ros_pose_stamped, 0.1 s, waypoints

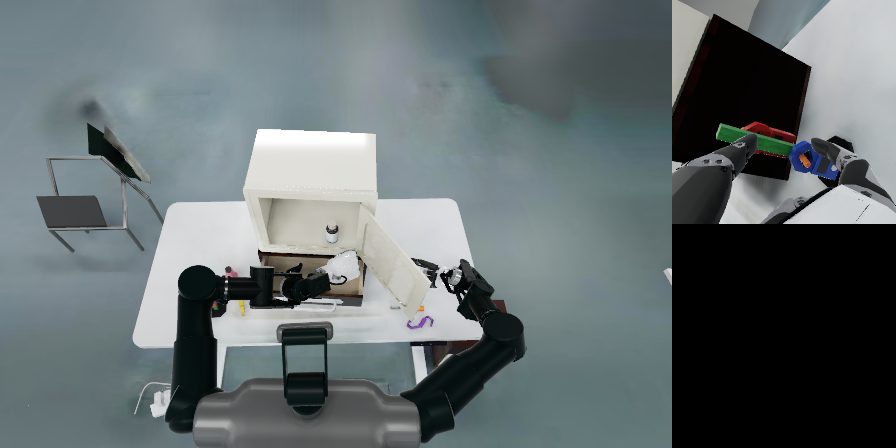R 515 -316 117, 55 77 -31, 21 -49 -85, 42, tips 10 107 204, 8 175 212, -5 121 139, -23 127 137, -41 133 146. L 427 -72 212, 51 5 -86, 25 -96 10, 38, tips 4 105 200, 6 171 205, 14 120 137, 31 123 129, 49 129 136. Camera -140 -47 1267, 57 0 -82, 2 -100 1
right_pose: {position: {x: 0.5149, y: -0.3165, z: 0.1171}, orientation: {x: -0.807, y: 0.059, z: -0.306, w: 0.503}}
right_gripper: {position: 0.0418}
right_thumb: {thumb_x: 0.0099, thumb_y: 0.1069, thumb_z: 0.2036}
right_index: {index_x: 0.0078, index_y: 0.1747, index_z: 0.2116}
right_middle: {middle_x: -0.0050, middle_y: 0.1209, middle_z: 0.1388}
right_ring: {ring_x: -0.0228, ring_y: 0.1270, ring_z: 0.1367}
right_little: {little_x: -0.0410, little_y: 0.1330, little_z: 0.1457}
left_pose: {position: {x: 0.4265, y: -0.0717, z: 0.2123}, orientation: {x: 0.955, y: 0.137, z: 0.263, w: 0.013}}
left_gripper: {position: 0.0379}
left_thumb: {thumb_x: 0.0044, thumb_y: 0.1051, thumb_z: 0.2000}
left_index: {index_x: 0.0055, index_y: 0.1708, index_z: 0.2047}
left_middle: {middle_x: 0.0144, middle_y: 0.1196, middle_z: 0.1367}
left_ring: {ring_x: 0.0307, ring_y: 0.1231, ring_z: 0.1293}
left_little: {little_x: 0.0493, little_y: 0.1289, little_z: 0.1360}

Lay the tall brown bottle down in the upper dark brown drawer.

right_pose: {position: {x: 0.5149, y: -0.3166, z: 0.1170}, orientation: {x: -0.804, y: 0.057, z: -0.306, w: 0.506}}
right_gripper: {position: 0.0444}
right_thumb: {thumb_x: 0.0099, thumb_y: 0.1072, thumb_z: 0.2036}
right_index: {index_x: 0.0077, index_y: 0.1742, index_z: 0.2116}
left_pose: {position: {x: 0.4324, y: -0.0743, z: 0.2459}, orientation: {x: 0.951, y: 0.241, z: 0.113, w: 0.159}}
left_gripper: {position: 0.0438}
left_thumb: {thumb_x: 0.0044, thumb_y: 0.1063, thumb_z: 0.1998}
left_index: {index_x: 0.0056, index_y: 0.1706, index_z: 0.2047}
